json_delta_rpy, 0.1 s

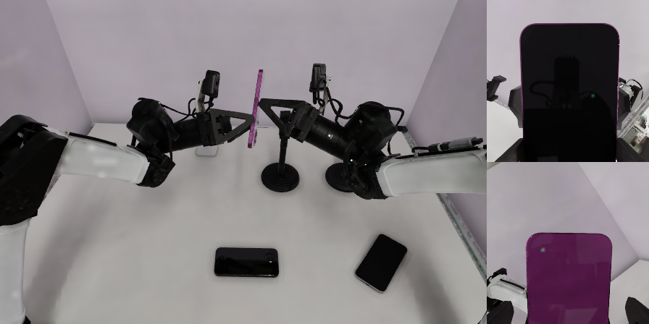R 364 -36 346, 35 89 29, 81 -14 -56, 93. L 352 -1 320, 2 -97 26, -80 14 58, 71. Camera -170 4 676, 75 1 -67, 2 -100 1

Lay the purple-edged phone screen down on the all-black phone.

{"right": {"position": {"x": 0.8, "y": 2.2, "z": 0.6}, "grip": 1.00}, "left": {"grip": 0.53}}
